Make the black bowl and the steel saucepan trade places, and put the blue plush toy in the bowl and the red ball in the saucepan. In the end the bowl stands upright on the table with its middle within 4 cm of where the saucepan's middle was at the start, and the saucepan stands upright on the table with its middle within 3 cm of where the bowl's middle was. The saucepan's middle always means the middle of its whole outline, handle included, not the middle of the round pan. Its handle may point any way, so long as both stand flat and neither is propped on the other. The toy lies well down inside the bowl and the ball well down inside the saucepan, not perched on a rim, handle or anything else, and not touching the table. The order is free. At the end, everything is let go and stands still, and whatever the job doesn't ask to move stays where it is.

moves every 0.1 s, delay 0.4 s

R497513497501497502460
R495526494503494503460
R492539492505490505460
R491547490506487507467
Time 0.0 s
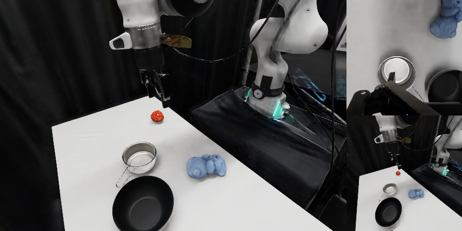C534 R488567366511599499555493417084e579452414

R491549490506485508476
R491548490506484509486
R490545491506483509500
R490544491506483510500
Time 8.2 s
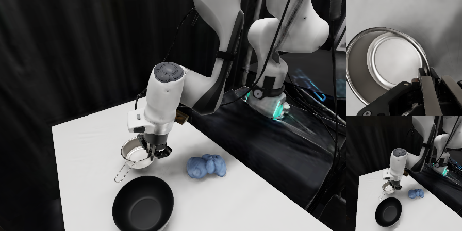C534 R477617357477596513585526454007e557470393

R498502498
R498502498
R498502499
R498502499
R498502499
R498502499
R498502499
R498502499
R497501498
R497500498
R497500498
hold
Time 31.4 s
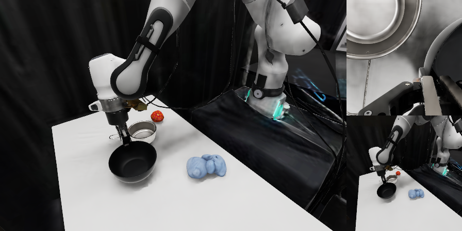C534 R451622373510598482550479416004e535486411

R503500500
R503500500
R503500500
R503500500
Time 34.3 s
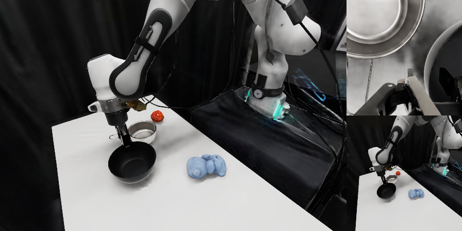C534 R451622373511598483551479416038e535486411

R506454513506496503500
R522461519511493505500
R536471524515491506500
R548488526518490509500
R551500525520490512500
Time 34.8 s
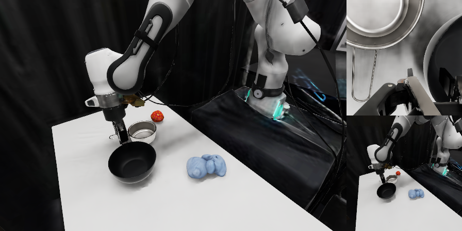C534 R448616374509598483551481416038e537483411

R551508522518491513500
R546510518515492512500
R539508515511493511500
R526503512507496508500
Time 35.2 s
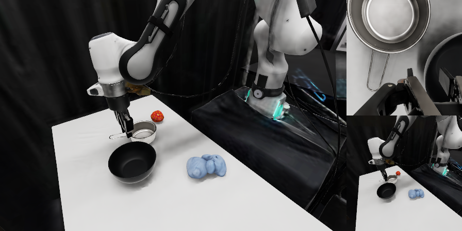C534 R454608380503600496561495421038e545474410

R521500510505497506500
R516499509504498506500
R514499507504499506500
R513500505503499505500
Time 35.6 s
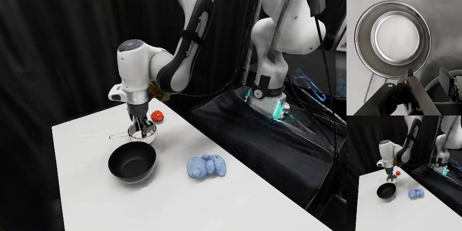C534 R466612385491599511568514428038e552468406

R513500504502499504500
R511500504502499504500
R510499504502499504500
R510499504502499504500
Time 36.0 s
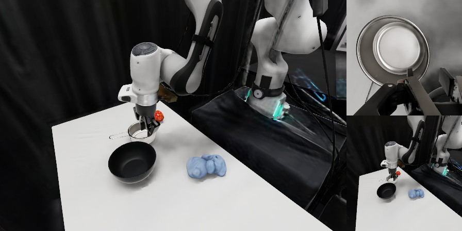C534 R470613388487598515569520431038e555466405

R508498502501500504500
R505497501501500503500
R503497500
R501496499
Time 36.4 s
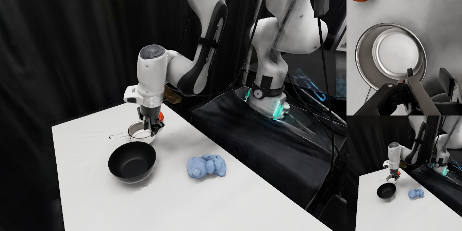C534 R473614389484597518570524433038e556466404

R501496500
R501496500
R501497500
R502498499
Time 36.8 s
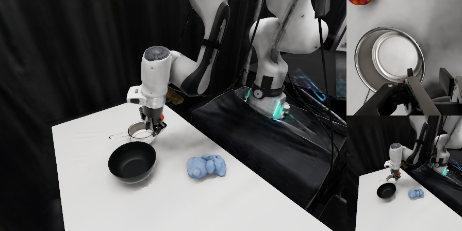C534 R474614390483597519570525434038e557465403

hold
hold
hold
hold
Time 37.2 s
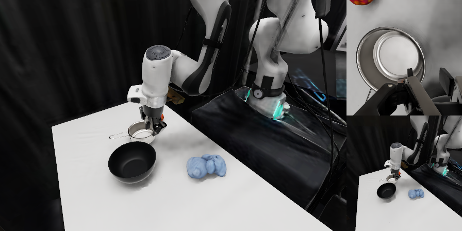C534 R474613390482596519570526433038e558465403

hold
R497510501
R495517502
R494523503
R494523503
R492523503
R491521502
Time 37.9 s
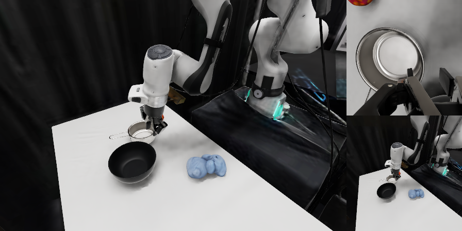C534 R474613389481596518569526433038e558465403

R489519502
R488518501
R487518501
R487518501
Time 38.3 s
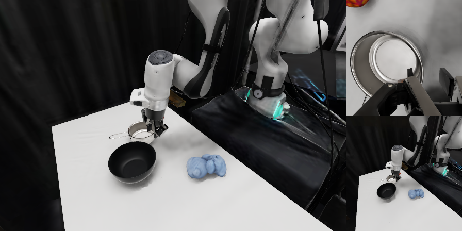C534 R475618390482597518570526433038e556467401

R487518502
R488516502
R489513501
R490510501
